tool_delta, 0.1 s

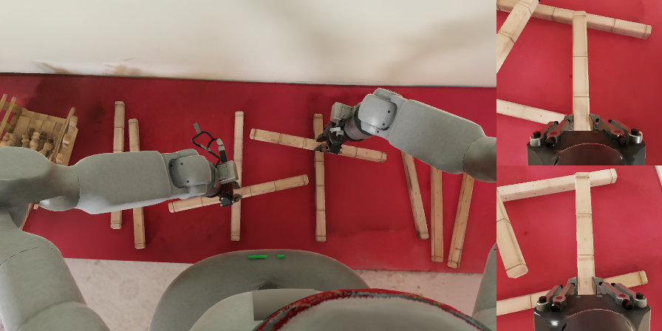R 188 1168 387, -34 94 6, 19 1 98, 20. L -23 1165 255, 34 94 8, 22 0 -98, 22. Camera 1247, 0 96 27, 100 0 0

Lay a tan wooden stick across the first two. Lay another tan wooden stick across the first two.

R533508514504500486481 L519518510494499516478
